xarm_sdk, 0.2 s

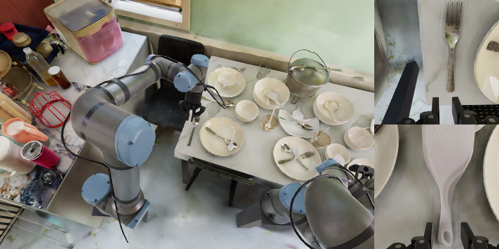R 86 -660 45, 25 -5 -97, -18 -98 0, 37. L 379 38 128, -33 9 -94, -27 -96 0, 19. Camera -177 30 1049, 49 2 -87, 5 -100 0
right.set_servo_cartesian([86.3, -659.7, 44.8, 179.7, -15.0, -10.3])
right.set_gripper_position(354)
left.set_servo_cartesian([379.3, 38.2, 128.4, -179.9, 20.1, -15.5])
left.set_gripper_position(180)

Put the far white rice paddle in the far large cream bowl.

right.set_servo_cartesian([92.2, -659.9, 20.3, 180.1, -15.0, -10.4])
right.set_gripper_position(350)
left.set_servo_cartesian([376.5, 96.4, 185.0, -180.0, 13.6, -15.5])
left.set_gripper_position(185)
